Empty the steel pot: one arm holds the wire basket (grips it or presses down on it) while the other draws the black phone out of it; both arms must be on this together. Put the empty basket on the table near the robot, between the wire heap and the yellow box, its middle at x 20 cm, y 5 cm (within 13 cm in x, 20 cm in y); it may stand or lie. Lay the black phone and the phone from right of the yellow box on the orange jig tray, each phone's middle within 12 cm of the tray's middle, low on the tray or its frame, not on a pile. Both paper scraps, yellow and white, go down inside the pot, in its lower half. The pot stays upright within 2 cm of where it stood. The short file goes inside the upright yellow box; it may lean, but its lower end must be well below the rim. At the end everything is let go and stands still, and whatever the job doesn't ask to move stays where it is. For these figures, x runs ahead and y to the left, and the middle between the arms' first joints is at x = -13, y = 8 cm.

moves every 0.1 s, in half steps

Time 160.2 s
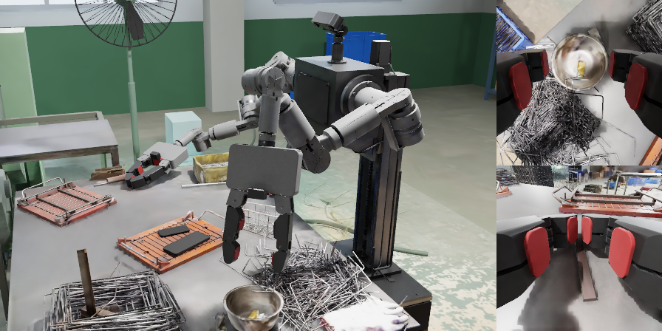C520 R375706764446527420417501556023e501662850 L501669541490595471408502538106e542620595

R500500500500500500511
hold
hold
R500500500500500500512
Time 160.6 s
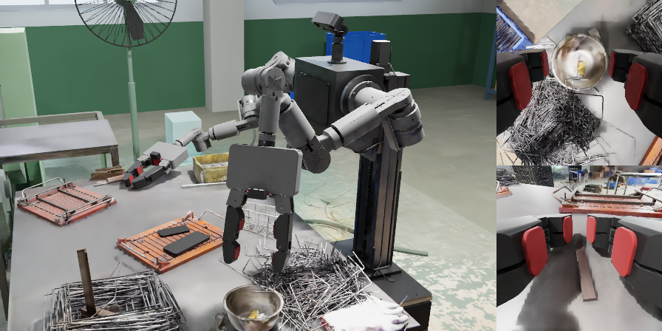C520 R375706764446527420417501556032e501662850 L501669541490595471408502538106e542620595

hold
hold
R500500500500500500511
hold
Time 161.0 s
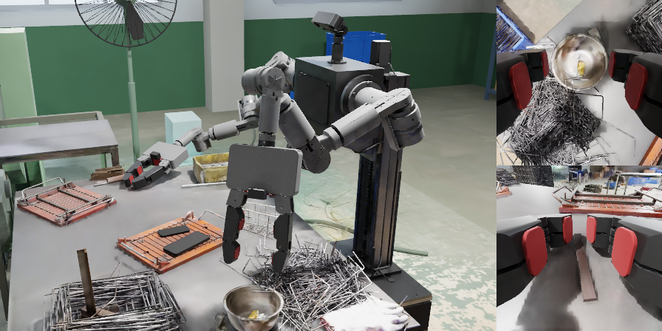C520 R375706764446527420417501556022e501662850 L501669541490595471408502538106e542620595

hold
R500500500500500500512
hold
hold
